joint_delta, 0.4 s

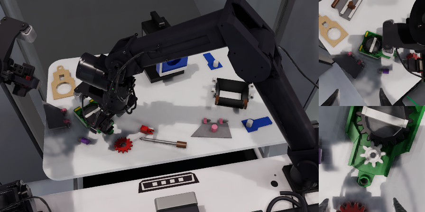R joints 62 125 95 -44 4 11, 243 105 54, 16 18 -97, 75 -66 0, 59. L joints 10 52 60 -64 26 39, 236 258 244, 48 -37 -79, -61 -79 0, 42. Camera -271 78 698, 64 -12 -76, -19 -98 0

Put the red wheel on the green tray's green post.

R537414399520525590503 L487468532462434399499
